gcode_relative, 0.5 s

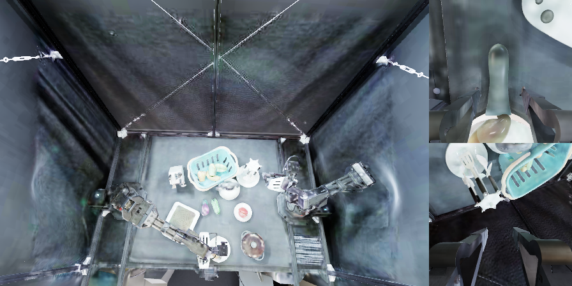R 89 -250 300, 67 41 -62, -13 88 45, 33. L -228 43 30, 2 4 -100, 100 4 2, 48. Camera -215 2 1232, 44 0 -90, 3 -100 2

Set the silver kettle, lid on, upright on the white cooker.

T1 G91 G1 X-3.5 Y49.9 Z-8.8 A-12.8 B-2.1 C24.1 S31.8
T2 G91 G1 X-31.1 Y47.8 Z67.5 A0.2 B-0.2 C-6.7 S47.8
